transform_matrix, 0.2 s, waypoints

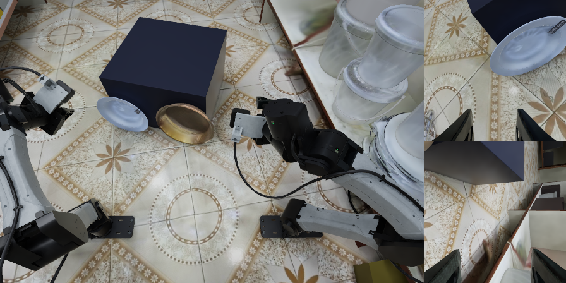R 223 -169 338, 89 22 -41, 43 -8 90, 55. L 262 371 297, 76 -13 -64, -48 -78 -41, 35. Camera -179 -40 829, 53 -1 -85, -1 -100 1
right matrix: -0.167 0.433 0.886 0.223 0.971 -0.083 0.224 -0.169 0.170 0.897 -0.407 0.338; gripper: 0.055
left matrix: 0.444 -0.475 0.759 0.262 -0.615 -0.778 -0.127 0.371 0.651 -0.411 -0.638 0.297; gripper: 0.035

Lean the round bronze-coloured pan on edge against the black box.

done
